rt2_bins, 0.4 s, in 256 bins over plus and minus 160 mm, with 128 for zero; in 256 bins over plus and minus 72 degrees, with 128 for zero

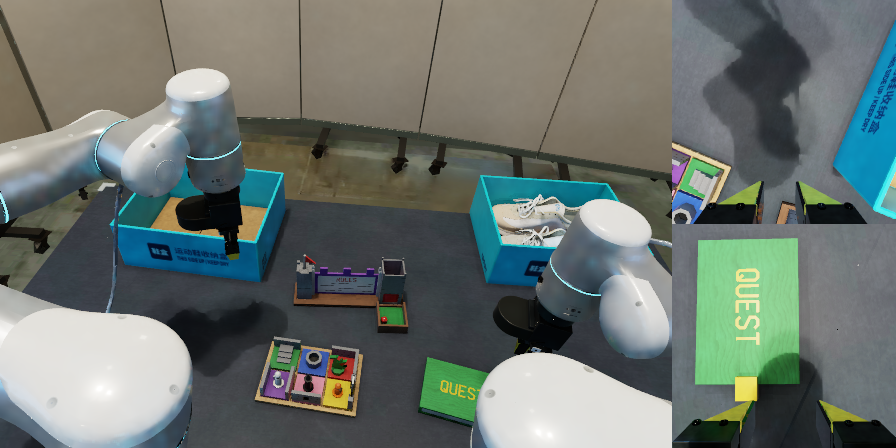R 551 -363 117, 1 10 -100, 98 -22 -2, 41. L 683 234 222, 0 0 -100, 95 32 0, 22. Camera 15 -3 911, 75 3 -66, 7 -100 4

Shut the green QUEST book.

0 166 127 166 121 129 127 129 128 128 128 128 128 128 190
